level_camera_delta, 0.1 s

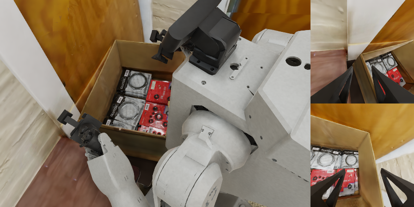R 5 804 763, -64 64 43, 26 -35 90, 89. L -284 819 388, -48 65 59, 56 -29 78, 47. Camera 979, 0 86 51, 100 0 0

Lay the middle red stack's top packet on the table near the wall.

R513481525504502500500 L507489509496511505501
